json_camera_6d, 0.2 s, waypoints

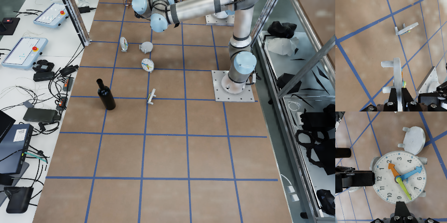R 12 -623 1229, -33 89 31, 28 -22 93, 0. L -50 -581 1202, 28 -21 94, 33 -89 -30, 10. Camera 1008, 4 -48 -88
{"right": {"position": [0.012, -0.623, 1.229], "rotation": [-0.900, -0.395, 0.182, 0.284, -0.217, 0.934], "gripper": 0.000}, "left": {"position": [-0.050, -0.581, 1.202], "rotation": [-0.900, -0.395, 0.183, 0.332, -0.894, -0.300], "gripper": 0.010}}

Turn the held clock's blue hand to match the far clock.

{"right": {"position": [0.012, -0.624, 1.229], "rotation": [-0.900, -0.395, 0.182, 0.283, -0.216, 0.935], "gripper": 0.000}, "left": {"position": [-0.054, -0.579, 1.202], "rotation": [-0.894, -0.408, 0.182, 0.346, -0.890, -0.297], "gripper": 0.000}}
